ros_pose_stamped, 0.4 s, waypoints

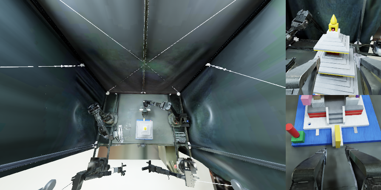R 38 -25 61, -82 1 -57, 3 100 -2, 30. L -166 119 382, 18 -98 -4, -98 -18 4, 60. Camera -180 15 1234, 43 -1 -90, 1 -100 1
right_pose: {position: {x: 0.0377, y: -0.0245, z: 0.0605}, orientation: {x: -0.017, y: -0.885, z: 0.002, w: 0.466}}
right_gripper: {position: 0.0304}
left_pose: {position: {x: -0.1656, y: 0.1191, z: 0.3821}, orientation: {x: 0.564, y: -0.449, z: 0.523, w: 0.455}}
left_gripper: {position: 0.0599}

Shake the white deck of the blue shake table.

right_pose: {position: {x: 0.0351, y: -0.0182, z: 0.0670}, orientation: {x: -0.011, y: -0.887, z: -0.005, w: 0.462}}
right_gripper: {position: 0.0313}
left_pose: {position: {x: -0.1657, y: 0.1190, z: 0.3822}, orientation: {x: 0.564, y: -0.448, z: 0.523, w: 0.456}}
